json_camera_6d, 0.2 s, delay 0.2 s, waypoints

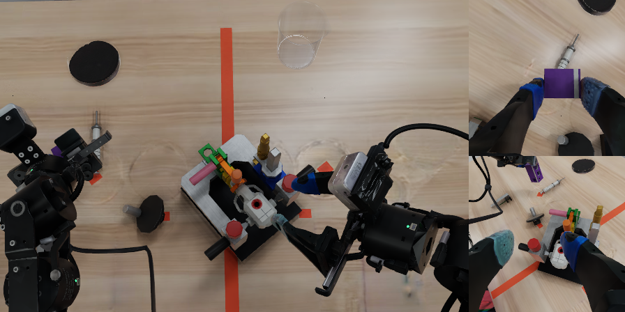R 58 51 598, -82 -23 53, 50 -74 46, 44. L -235 -6 743, -16 -33 93, 82 -56 -6, 32. Camera 816, 0 -30 -95
{"right": {"position": [0.058, 0.051, 0.598], "rotation": [-0.286, -0.635, -0.717, 0.498, -0.738, 0.455], "gripper": 0.044}, "left": {"position": [-0.235, -0.006, 0.743], "rotation": [-0.544, -0.758, -0.359, 0.824, -0.563, -0.060], "gripper": 0.032}}

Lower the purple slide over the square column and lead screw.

{"right": {"position": [0.041, 0.044, 0.602], "rotation": [-0.391, -0.578, -0.717, 0.375, -0.811, 0.449], "gripper": 0.044}, "left": {"position": [-0.197, 0.001, 0.720], "rotation": [-0.547, -0.782, -0.297, 0.836, -0.526, -0.155], "gripper": 0.000}}
